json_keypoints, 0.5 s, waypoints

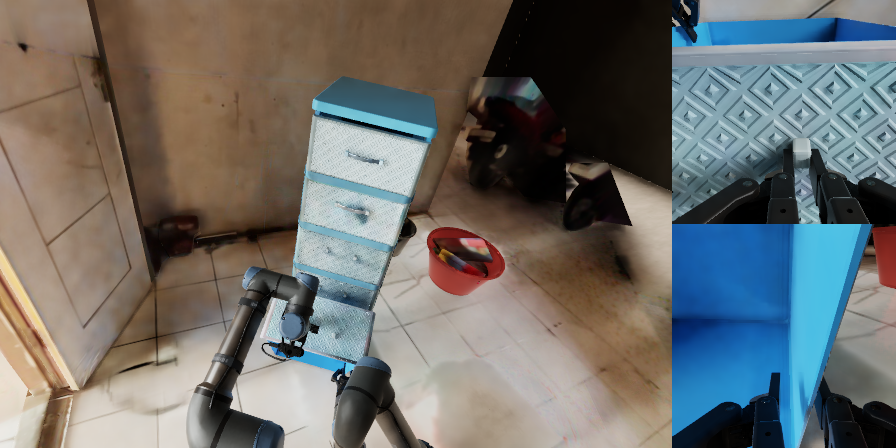R 517 -180 127, 96 -20 -22, -20 -98 -1, 26. L 482 58 458, 61 -17 -78, 27 96 0, 14. Camera -272 144 1465, 81 -14 -57, -5 -98 17
{"right": {"points": [402.6, -156.4, 153.6, 521.9, -157.4, 127.5, 512.7, -202.3, 127.1]}, "left": {"points": [409.2, 77.8, 551.4, 486.6, 74.3, 458.3, 477.6, 41.7, 458.1]}}

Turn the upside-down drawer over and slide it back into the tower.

{"right": {"points": [404.1, -158.6, 153.2, 521.0, -172.2, 127.3, 516.8, -192.3, 127.1]}, "left": {"points": [409.0, 77.5, 549.9, 484.2, 67.7, 456.4, 478.8, 48.1, 456.3]}}
